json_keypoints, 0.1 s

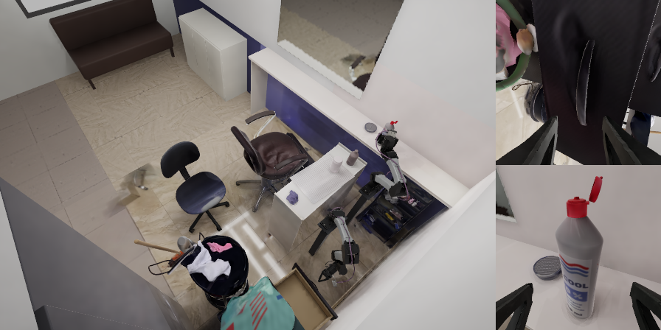R 161 -434 613, 43 -89 -15, -90 -43 -1, 89. L -240 546 105, 2 91 -41, 1 41 91, 40. Camera -263 1209 2139, 45 -35 -82, -61 -79 0
{"right": {"points": [110.1, -326.9, 631.7, 210.4, -410.2, 613.6, 112.5, -457.2, 612.8]}, "left": {"points": [-243.0, 436.6, 153.3, -240.1, 558.4, 131.9, -240.5, 534.0, 77.1]}}

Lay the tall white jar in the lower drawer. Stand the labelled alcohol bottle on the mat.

{"right": {"points": [109.9, -326.9, 631.7, 210.7, -409.9, 613.6, 112.2, -457.4, 612.8]}, "left": {"points": [-242.6, 435.5, 153.5, -239.9, 557.2, 131.3, -239.8, 532.2, 76.4]}}
